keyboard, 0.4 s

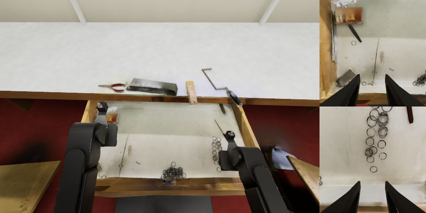R 270 624 87, 0 100 3, 100 0 -2, 40. L -186 514 163, 0 96 26, 100 0 0, 41. Base. Camera 710, 0 87 49, 100 0 0

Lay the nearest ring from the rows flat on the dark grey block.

R> d5 f45 s13 k1 L> a1 x1
